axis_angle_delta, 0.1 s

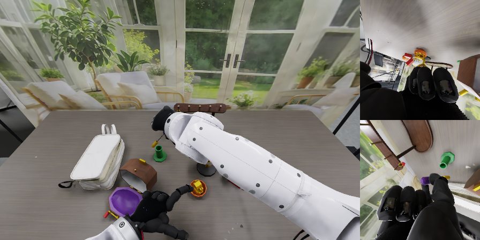R 553 52 197, 23 7 -97, -83 -51 -23, 14, tips -12 -138 204, -2 -152 194, -10 -118 108, 4 -115 107, 15 -113 96. L 319 -7 89, -8 -78 -61, 98 -18 11, 91, tips -63 103 195, -44 215 193, -8 128 111, 4 125 96, 20 119 86. Camera 167 -8 616, 73 1 -68, 2 -100 0

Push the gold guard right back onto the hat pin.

right position: 0.8 2.1 0.0; rotation: -0.91 -0.32 0.28 9.4; gripper: 0.0; thumb: 0.0 0.0 0.0
left position: 0.0 0.0 0.0; rotation: -0.50 -0.14 -0.85 0.1; gripper: 9.3; thumb: 0.1 0.0 0.0; index: 0.1 -0.1 0.0
